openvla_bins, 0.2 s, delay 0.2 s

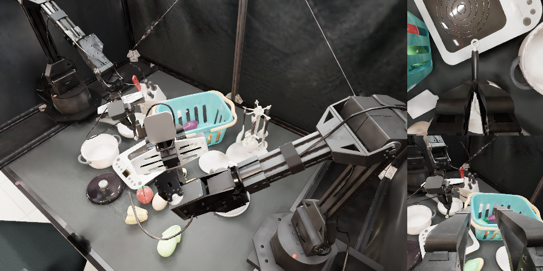R -89 -19 617, -26 -61 75, 95 -31 8, 34. L -238 -28 941, 25 77 58, -93 36 -7, 7. Camera 730, 0 -70 -72

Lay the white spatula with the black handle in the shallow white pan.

128 128 128 128 128 128 124 128 131 131 128 128 128 0
